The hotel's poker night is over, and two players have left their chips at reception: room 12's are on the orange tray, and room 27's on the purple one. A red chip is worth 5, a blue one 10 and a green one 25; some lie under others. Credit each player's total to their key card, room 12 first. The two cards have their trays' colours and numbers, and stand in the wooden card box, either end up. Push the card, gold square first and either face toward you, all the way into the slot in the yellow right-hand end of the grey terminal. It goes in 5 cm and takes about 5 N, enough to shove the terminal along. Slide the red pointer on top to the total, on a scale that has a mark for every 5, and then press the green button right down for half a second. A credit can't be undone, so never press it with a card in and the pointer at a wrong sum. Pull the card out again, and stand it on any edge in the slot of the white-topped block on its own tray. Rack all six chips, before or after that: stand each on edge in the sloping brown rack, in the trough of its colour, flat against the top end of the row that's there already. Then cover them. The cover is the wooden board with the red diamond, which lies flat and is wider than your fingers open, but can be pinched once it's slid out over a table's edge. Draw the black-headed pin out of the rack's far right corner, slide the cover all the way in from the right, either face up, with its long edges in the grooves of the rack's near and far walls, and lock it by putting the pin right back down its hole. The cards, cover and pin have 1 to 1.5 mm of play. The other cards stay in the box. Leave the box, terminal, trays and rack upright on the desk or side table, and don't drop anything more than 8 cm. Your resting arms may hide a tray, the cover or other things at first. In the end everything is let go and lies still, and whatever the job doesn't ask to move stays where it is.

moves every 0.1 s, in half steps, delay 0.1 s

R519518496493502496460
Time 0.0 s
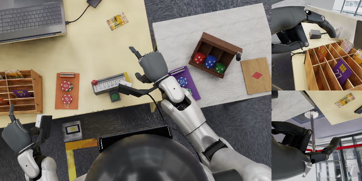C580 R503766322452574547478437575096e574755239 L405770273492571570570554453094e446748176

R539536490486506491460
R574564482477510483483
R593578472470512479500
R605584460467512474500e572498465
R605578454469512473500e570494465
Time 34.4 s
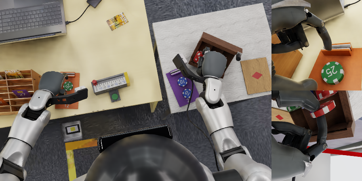C580 R568787336500582557532446578006e587755235 L431802305501600501489502401051e403741222

R503516507 L501518504
R505532513500502498497 L505536507
R506532518 L506534508500500498496
R504526517 L506524508
R503510513500500500514 L503516507500500500494
R502500509500500500514e487500505 L503508505500500500495
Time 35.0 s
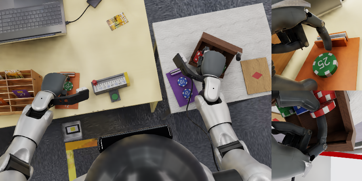C580 R570794338502582557532446578006e584754239 L431809306502600501489501401051e408742225

R503496505500500500509e486502499 L501504504500500500468
L500504500500500500471
L500502502500500500483
L500502500500500500483
L500502500498500500483
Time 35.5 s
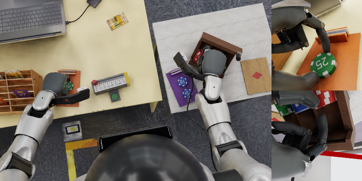C580 R570794339502582557533446578012e583754239 L432810306502600502489502401036e409742226

hold
hold
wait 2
R495490495 L498488500
R493478486 L500474500
R469460483504490499512 L502450502502500498490
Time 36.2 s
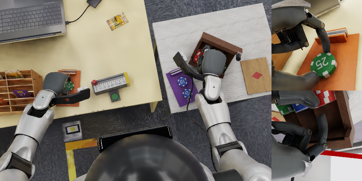C580 R569792339502582557532446578012e583755238 L432809306502600501489501401036e408742226

R447450482508478500512 L505436505503498497490
R411442484514460501507 L535416508501498486490
R391444485518446502500 L565404511499500475490
R381446473520440502500 L593408507496504470490
R385444464520442501500 L603418499492506472490
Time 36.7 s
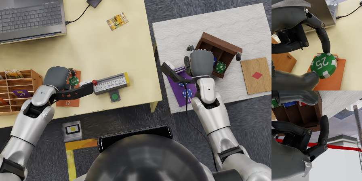C580 R549779334481576563508437578021e586755234 L442790308515599500490502401036e404741223

R389450446518442500500 L621432493487506468490
R391452436516440502500 L630444489485506468490
R401460420516440502500 L637458484480508471490
R407464411516440502500 L640464481478508472490e591518517
R421470398514440501500 L636456478478510472490e593514515
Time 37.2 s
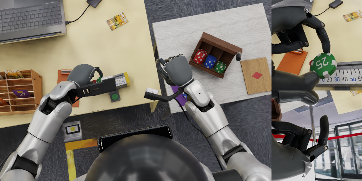C580 R521767318448566554470426560021e590754236 L472776305539591485485490402036e415744227

R429472389514440501500 L639452466478514472490
R451480407510452500500 L605452471484514478490
R469488429506466501500 L573456476491512484490
R488496464502484500500 L533474489495506493490
R496500489e512496509 L513490497
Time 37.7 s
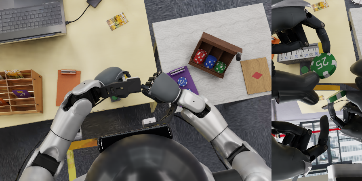C580 R508761296428561534451421537022e594753236 L497767299551580467472479406036e431745229

Re510496510 L500496502
hold
hold
hold
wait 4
R487512505
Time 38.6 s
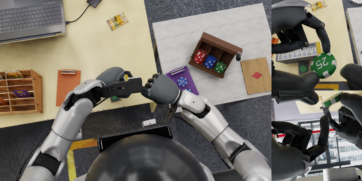C580 R508761295428561534450421536022e594753237 L498766298551579467472479406036e432745229

R473524510
R467526511
R468524513500498500500
R480514508500498500476e485498521
R491502502500498500476e499498514
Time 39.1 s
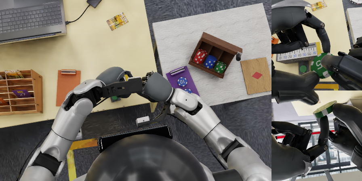C580 R502767298428561533450421537015e589753240 L498766298551579467472479406036e432745229

R500502500500498498494
hold
hold
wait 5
L500502500502498500518
L500502500502498500518
